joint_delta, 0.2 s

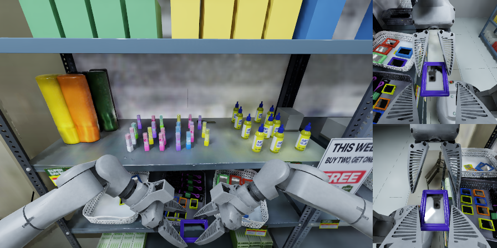R joints -38 -60 -30 -131 18 -41 59, 363 -22 179, -2 67 -75, 100 2 -1, 73. L joints 44 54 21 -135 -7 47 -69, 361 33 192, 0 -64 -77, -100 0 0, 99. Base. Camera 53 23 749, 89 0 -45, 0 -100 0

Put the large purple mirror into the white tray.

R500500500500500500500489 L497515518506492489525501 B500500500
